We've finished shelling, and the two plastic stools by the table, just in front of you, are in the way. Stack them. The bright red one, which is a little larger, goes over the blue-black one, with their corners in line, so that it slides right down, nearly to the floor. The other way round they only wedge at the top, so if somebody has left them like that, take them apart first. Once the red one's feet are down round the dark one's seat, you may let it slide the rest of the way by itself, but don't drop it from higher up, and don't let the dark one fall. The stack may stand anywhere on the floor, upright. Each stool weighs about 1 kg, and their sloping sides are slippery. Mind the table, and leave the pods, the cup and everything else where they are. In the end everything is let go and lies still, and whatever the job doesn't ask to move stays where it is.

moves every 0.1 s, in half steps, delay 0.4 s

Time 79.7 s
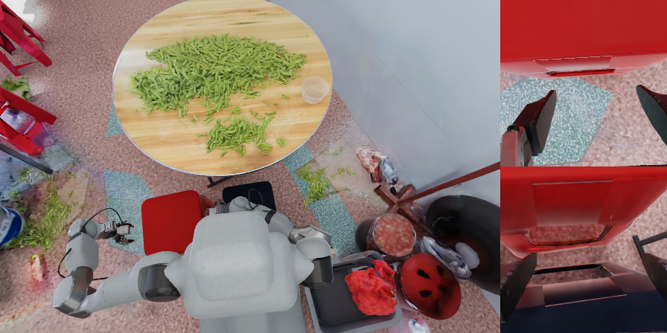C569 R450868323454588514493481598090e567789275 L347866296527596506522500402069e364742228

R496498502e492504490 L500496510
R496498502e492504490 L502496508
R494498500 L502498508
R496498500 L502498506
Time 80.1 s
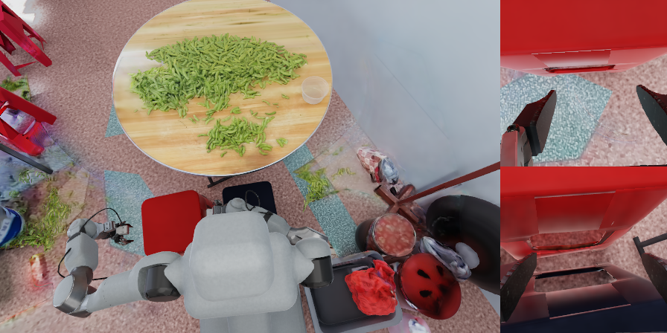C569 R447868322455588515494481598090e564790273 L345866295526596506522500403069e364742229

L502498506
hold
hold
hold
